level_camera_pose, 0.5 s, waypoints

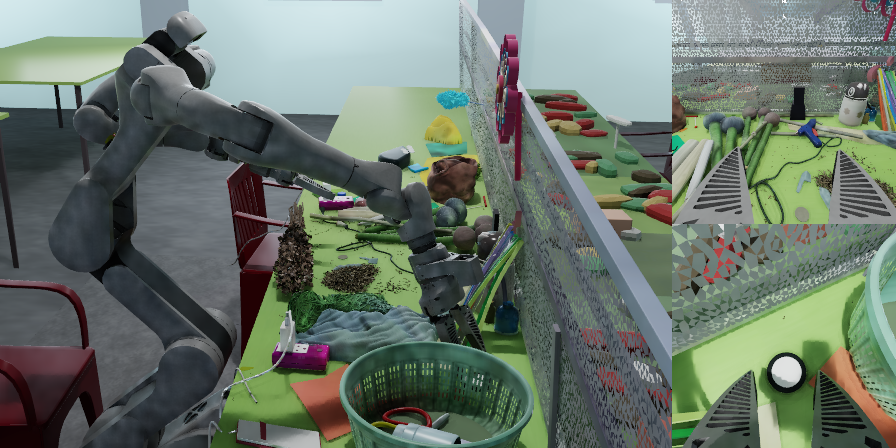R 266 780 1352, 38 88 -28, -58 -1 -81, 80. L -4 637 2026, 93 36 -12, -13 1 -99, 119. Camera 827, 0 34 94, 100 0 0
R566695588538588472442499419080 L499659756593536488487501401119

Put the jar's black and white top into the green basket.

R568693585537589472441500419080
